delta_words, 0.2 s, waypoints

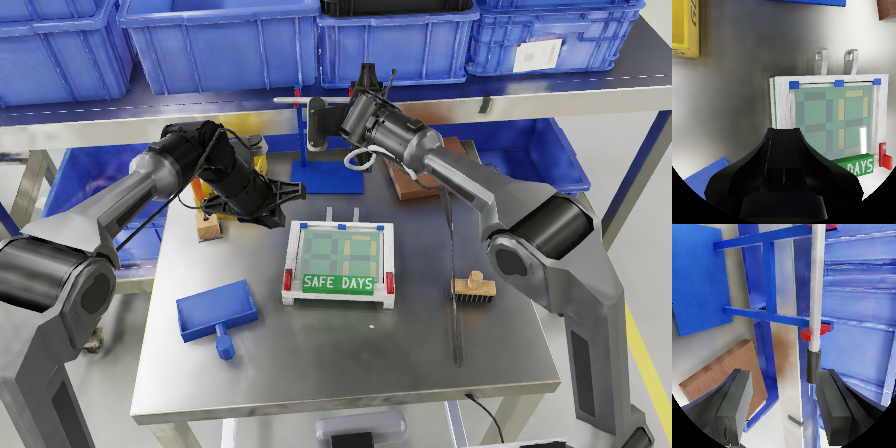R 38 549 725, 1 59 81, 3 -81 59, 49. L -106 640 579, 32 91 26, 95 -31 -10, 0. Camera 736, -1 75 67, 100 2 0

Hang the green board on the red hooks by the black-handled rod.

R right 11 up 25 away 6 tipaway 4 tipright 2 open 1 L right 0
